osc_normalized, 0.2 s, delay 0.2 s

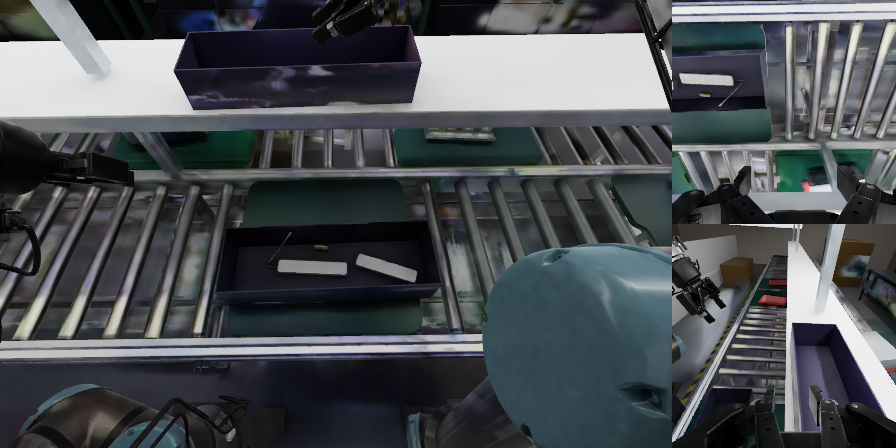R 593 36 518, 1 80 -60, 100 3 5, 40. L 369 363 425, 48 1 -88, 0 100 1, 88. Camera 90 15 767, 50 0 -87, -1 -100 -1

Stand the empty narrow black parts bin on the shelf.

[-0.002, 0.001, 0.002, 0.000, 0.000, 0.000, 0.10, 0.000, 0.000, 0.000, 0.000, 0.000, 0.000, -1.00]
